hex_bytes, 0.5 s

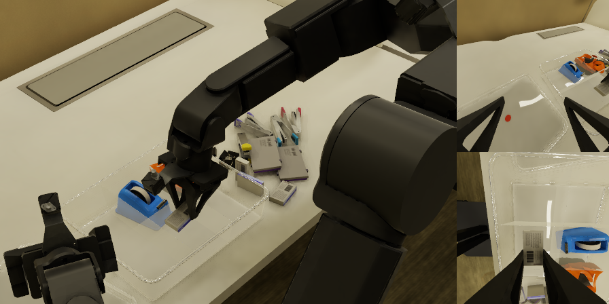R -73 864 908, -14 98 -15, -75 -1 66, 29. L -256 802 757, -33 47 82, 93 0 37, 99. Camera 949, 0 63 77, 100 1 0

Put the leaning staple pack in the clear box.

79680B9E17F27FB7F4D3E80080080080080080001A
